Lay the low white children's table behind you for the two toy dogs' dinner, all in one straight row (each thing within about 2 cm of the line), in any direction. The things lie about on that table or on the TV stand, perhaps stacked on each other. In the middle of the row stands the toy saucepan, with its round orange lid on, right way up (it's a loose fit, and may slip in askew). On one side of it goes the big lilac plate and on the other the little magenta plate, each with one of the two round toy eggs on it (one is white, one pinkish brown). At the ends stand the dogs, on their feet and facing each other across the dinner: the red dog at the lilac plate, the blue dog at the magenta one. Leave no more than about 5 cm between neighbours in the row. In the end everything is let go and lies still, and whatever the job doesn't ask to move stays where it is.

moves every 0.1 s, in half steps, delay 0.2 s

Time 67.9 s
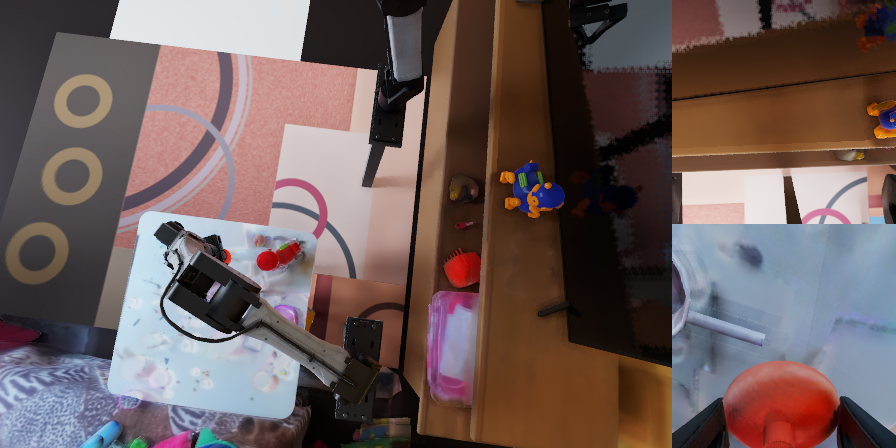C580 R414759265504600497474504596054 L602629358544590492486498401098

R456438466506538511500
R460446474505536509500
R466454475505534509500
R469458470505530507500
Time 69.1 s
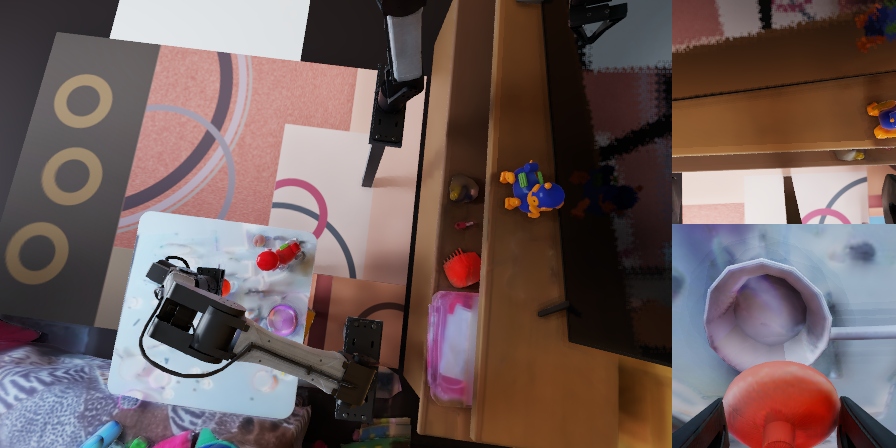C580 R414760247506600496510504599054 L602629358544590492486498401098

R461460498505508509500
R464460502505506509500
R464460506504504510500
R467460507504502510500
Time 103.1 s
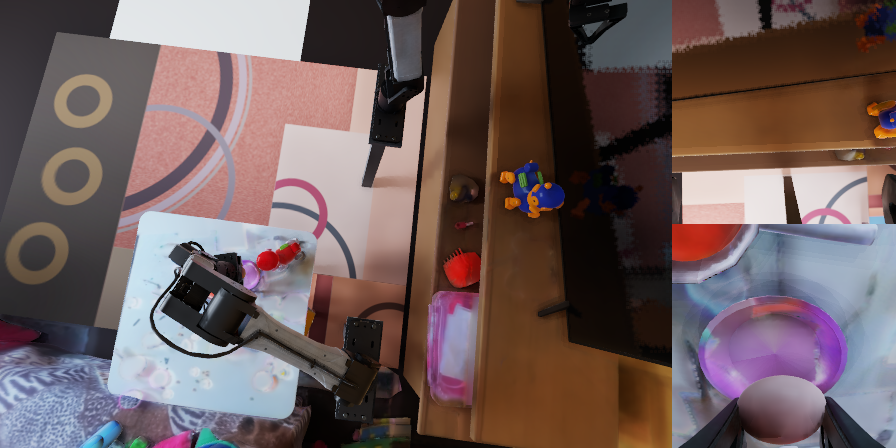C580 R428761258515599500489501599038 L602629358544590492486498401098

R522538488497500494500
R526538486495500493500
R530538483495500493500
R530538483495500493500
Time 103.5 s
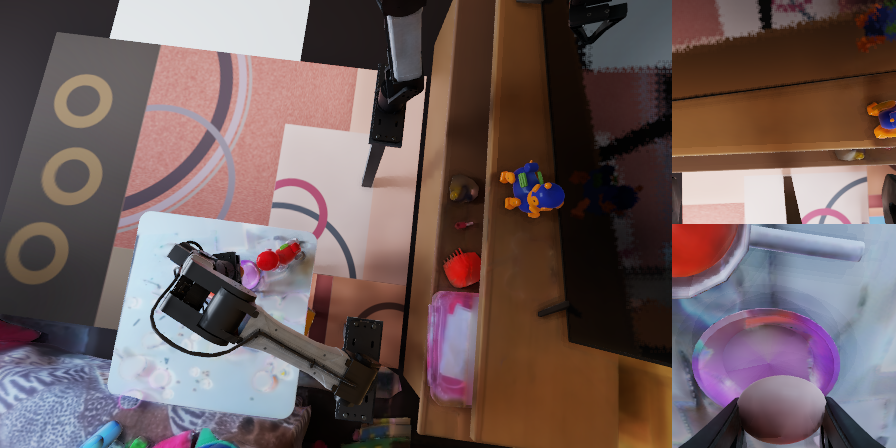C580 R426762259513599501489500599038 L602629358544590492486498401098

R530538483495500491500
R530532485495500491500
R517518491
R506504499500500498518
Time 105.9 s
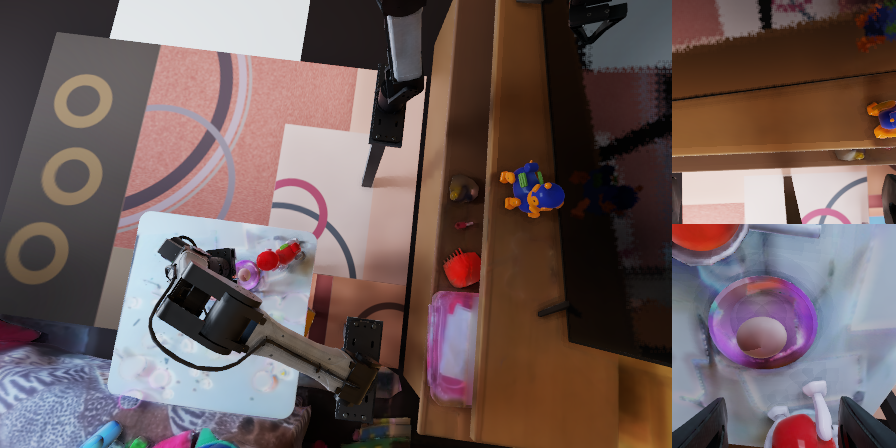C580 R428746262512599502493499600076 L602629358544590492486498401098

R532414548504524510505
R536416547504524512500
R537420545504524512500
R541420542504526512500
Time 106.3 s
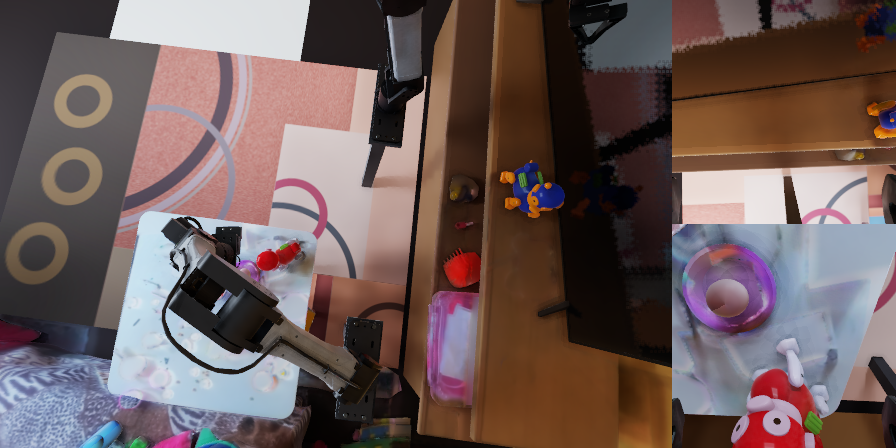C580 R433734270509600503505497600097 L602629358544590492486498401098

R543422540504526512500
R546422537504526514500
R548424537504526514500
R554424534504526514500
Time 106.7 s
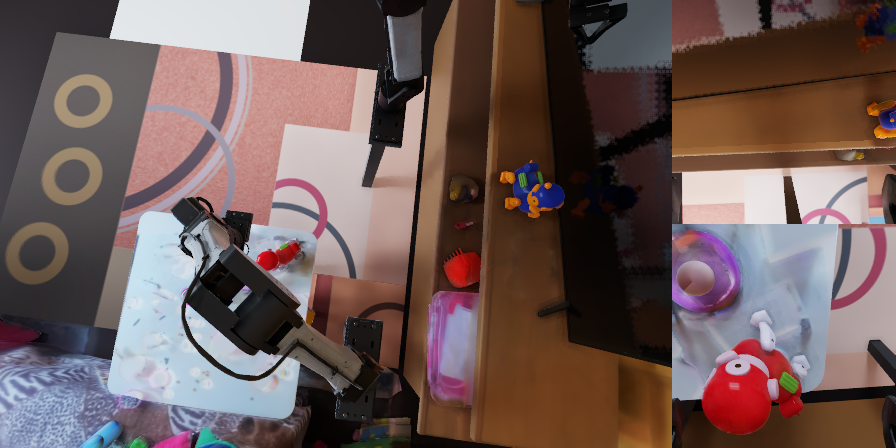C580 R441724278505600505519494598097 L602629358544590492486498401098

R554426532504526514500
R557428528504526512500
R557430526504528512500
R560432523506528513500
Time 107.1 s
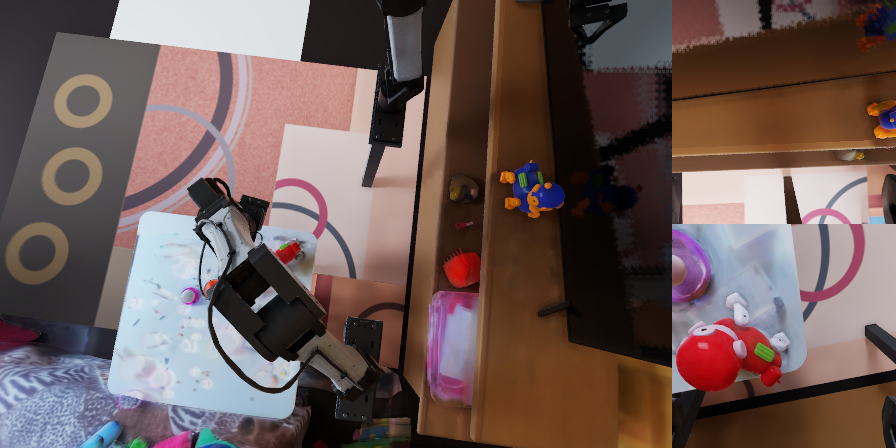C580 R450714285501600507532493594097 L602629358544590492486498401098

R562434521506528513500
R566434518506528513500
R565436516506528513500
R567438512506528513500
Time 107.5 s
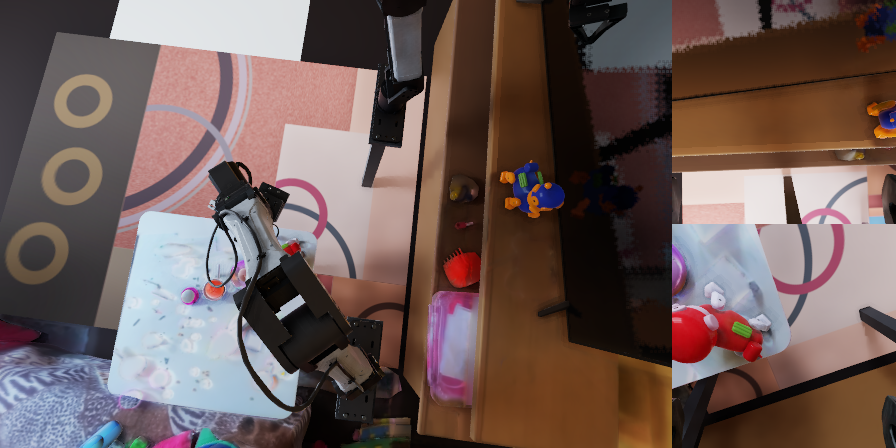C580 R460705289498599511547491588097 L602629358544590492486498401098

R568440510506528511500
R570442507506530511500
R570444505508530513500
R571446503508530513500
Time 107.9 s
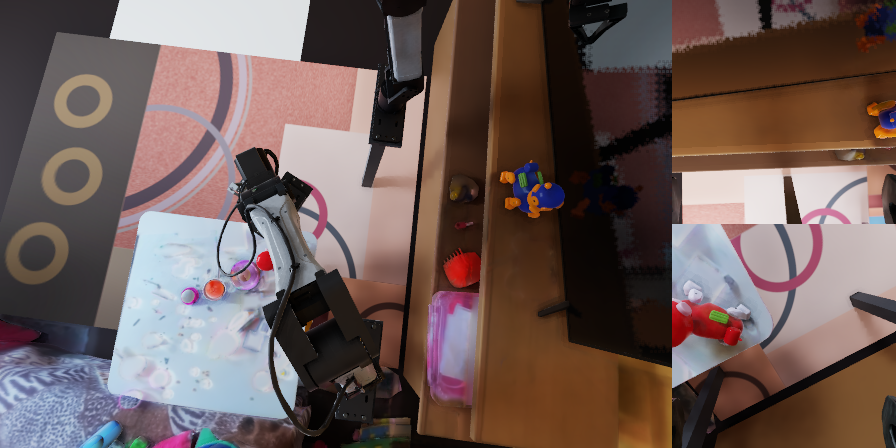C580 R472696293496599515560490579097 L602629358544590492486498401098

R571448501508530513500
R573450499508530511500
R572454495508532511500
R574454495510532511500
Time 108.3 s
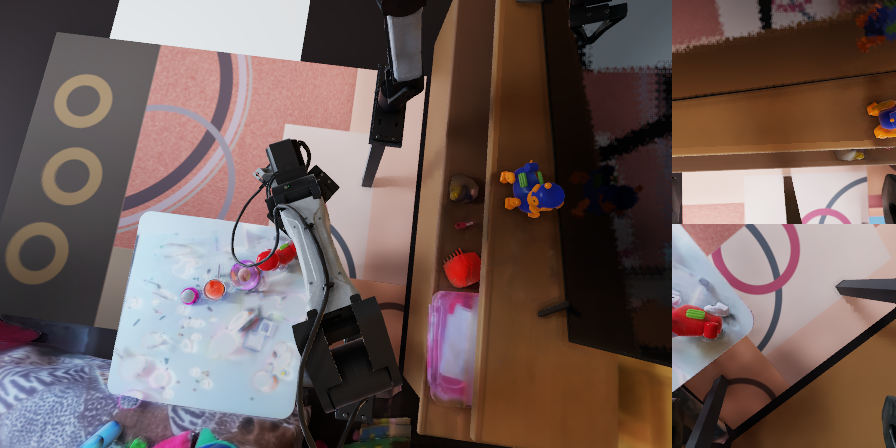C580 R484689295495598521573489568097 L602629358544590492486498401098

R574456493510532513500
R575458490510532513500
R573460491510532511500
R573464489510532511500
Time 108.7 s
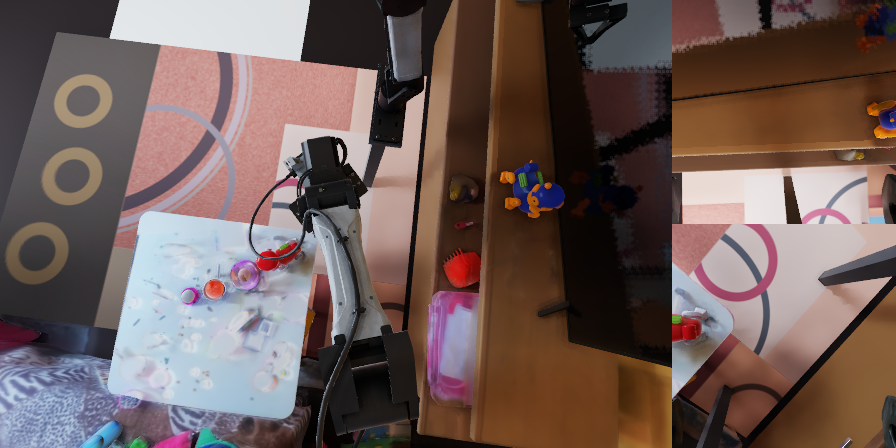C580 R498682296495596528584489553097 L602629358544590492486498401098

R573466489510532511500
R575468486510534511500
R573468489510534511500
R573472489512534510500
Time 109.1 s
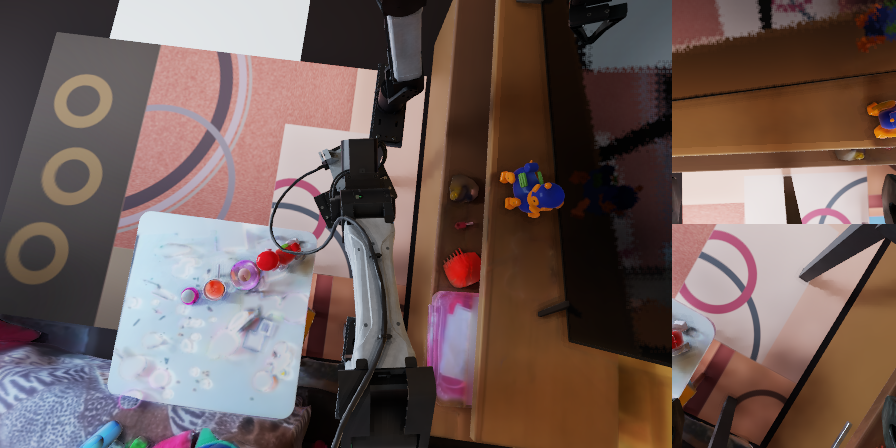C580 R511677296498594534593489536097 L602629358544590492486498401098

R573472489512532510500
R573474491512532510500
R574474497513532508500
R575474500515532508500
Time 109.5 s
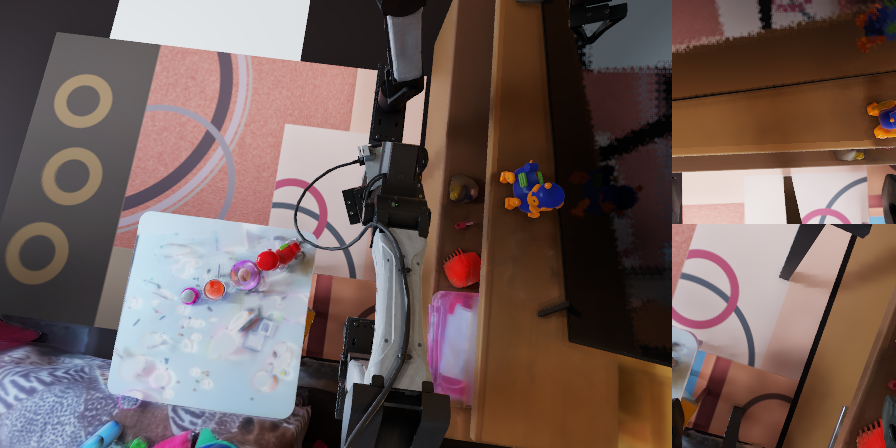C580 R525674295502593537598491517097 L602629358544590492486498401098

R578470504517532507500
R578468506519530505500
R578466510519530505500
R581464514521528503500
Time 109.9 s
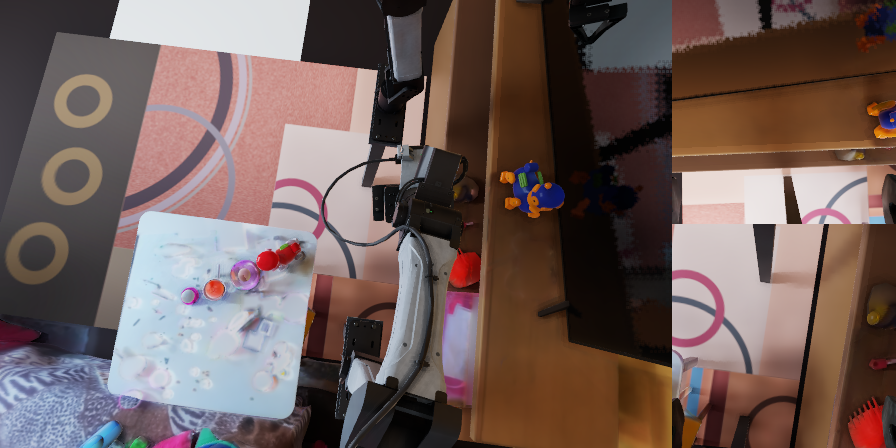C580 R538673294507591541600493498097 L602629358544590492486498401098

R583462515521528503500
R585466513519528503500
R585472511517528503500
R584474507516526501500
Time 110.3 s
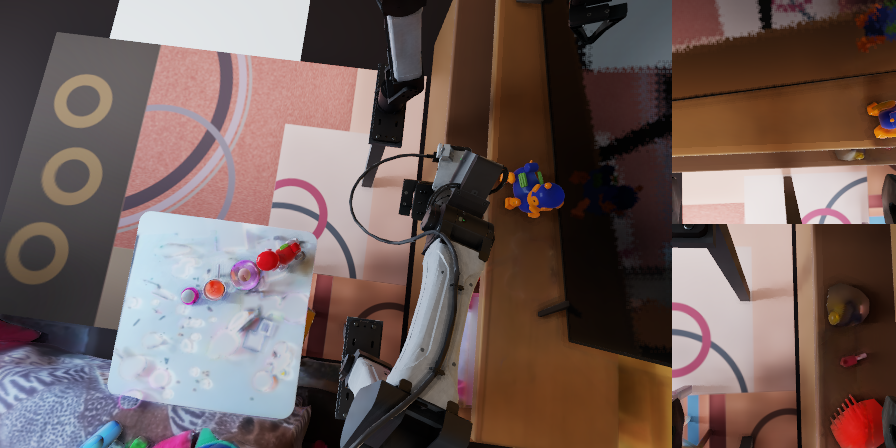C580 R552669294514588546598494482097 L602629358544590492486498401098

R584474505518526501500
R585472501518526501500
R585472497518526501500
R586472493516524500500
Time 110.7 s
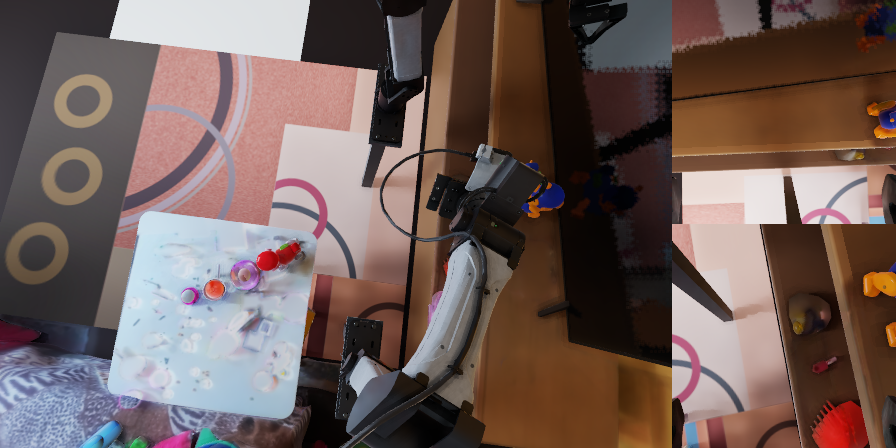C580 R566666293521585549594496466097 L602629358544590492486498401098

R586472491516524500500
R585474487516524500500
R581476485516522500500
R557480491514516500500
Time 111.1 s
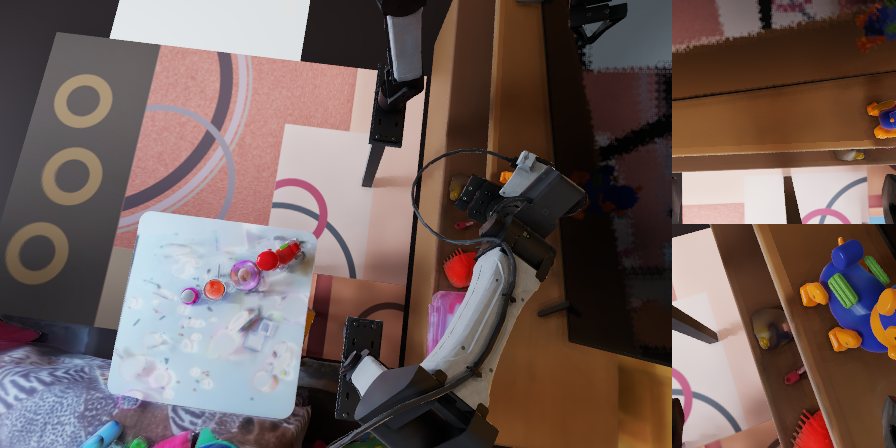C580 R580664290529581550588497453097 L602629358544590492486498401098

R550482494512512498500
R544484497512512498500
R548486495512512498500
R544486495510510498500
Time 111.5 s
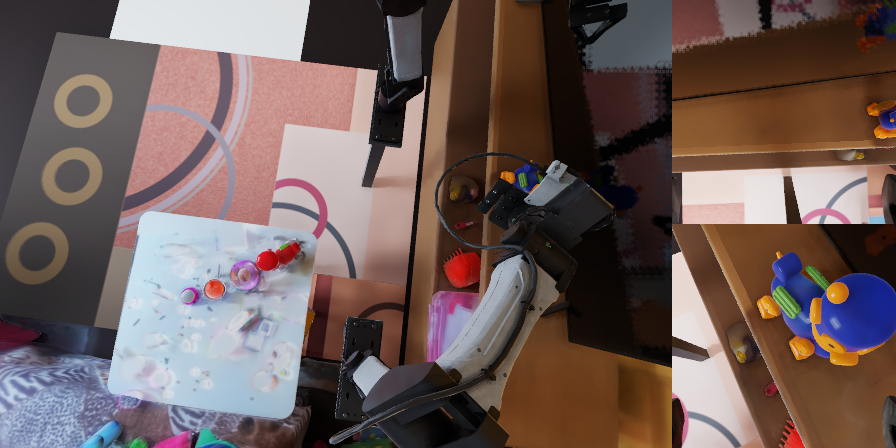C580 R588663287534579551584499445097 L602629358544590492486498401098

R530486499508506499500
R527484502510506498500
R525484504510504498500
R529484502510506496500
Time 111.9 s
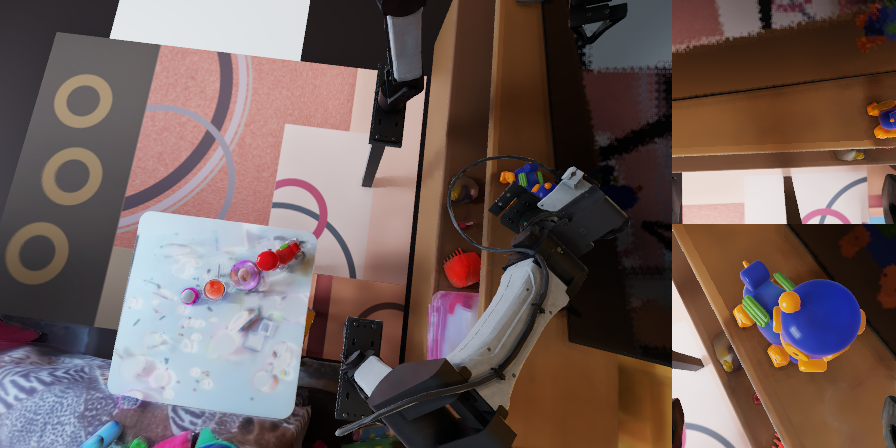C580 R593663285537578550581500441097 L602629358544590492486498401098

R529486502510506496500
R526486500510506496500
R526488498508506497500
R520492499506504499500
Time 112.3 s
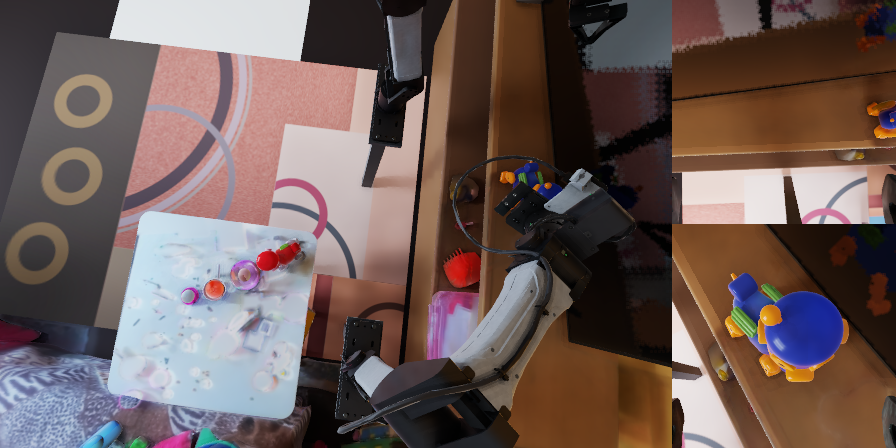C580 R596662285539576551579500439097 L602629358544590492486498401098

R514494502
R513492504
R511488504506500499500
R511488504506500499500
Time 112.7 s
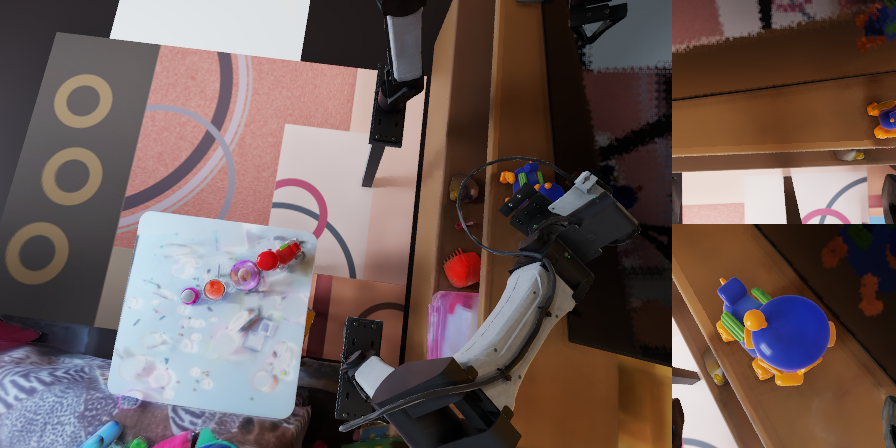C580 R597663284540576551578500438097 L602629358544590492486498401098

R509488505
R505492505
R502496502
hold
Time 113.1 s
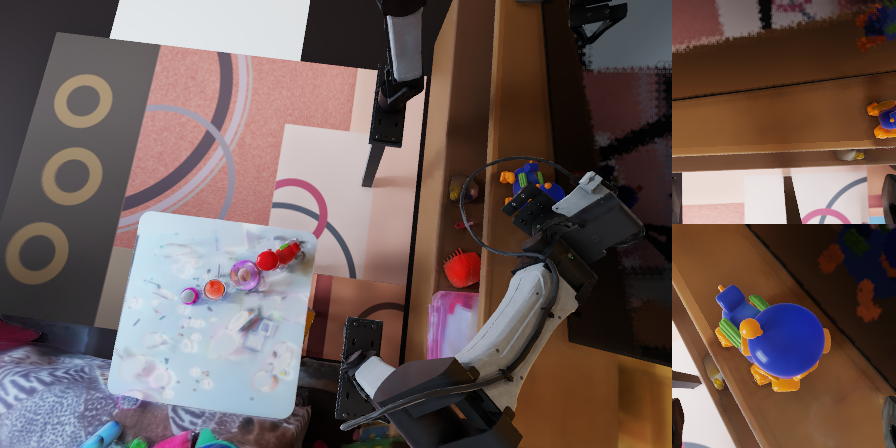C580 R598662285540575553578501438097 L602629358544590492486498401098

hold
hold
hold
R509528509498500502491
